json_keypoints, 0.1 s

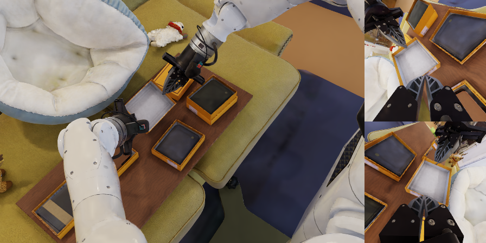R 557 -170 105, 27 67 -70, 73 33 60, 0. L 560 -20 105, 20 -64 -74, -57 54 -62, 0. Camera 114 362 974, 32 -45 -83, -81 -59 0
{"right": {"points": [525.0, -249.9, 188.7, 549.8, -173.3, 99.1, 564.4, -166.7, 111.1]}, "left": {"points": [535.8, 57.4, 194.0, 554.5, -14.3, 99.1, 565.9, -25.0, 111.6]}}

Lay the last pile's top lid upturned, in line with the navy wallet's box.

{"right": {"points": [532.8, -238.4, 186.0, 553.3, -164.3, 93.3, 569.6, -158.8, 103.5]}, "left": {"points": [541.6, 48.6, 193.1, 556.5, -19.0, 94.6, 570.3, -28.7, 105.4]}}
